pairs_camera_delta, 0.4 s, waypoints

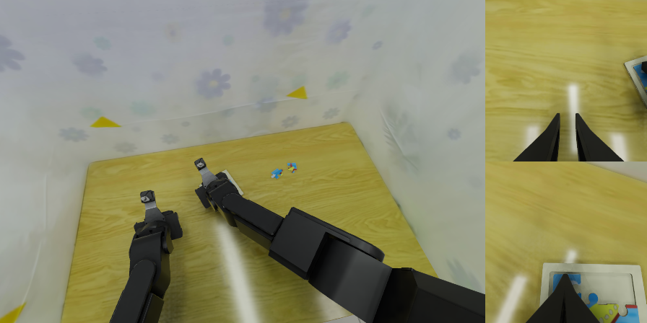R -114 79 717, -38 -7 92, 81 -50 30, 0. L -221 157 613, -18 -15 97, 96 -24 15, 17. Base. Camera 678, 1 -50 -87

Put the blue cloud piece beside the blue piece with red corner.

R: position x=-3 y=-10 z=-2 rotation rx=-0.6 ry=+1.4 rz=+0.6 grip=+26 | L: position x=+0 y=-1 z=+0 rotation rx=+0.0 ry=+0.3 rz=+0.8 grip=-1 | base forward=+0 left=+0 turn_left=+0.0
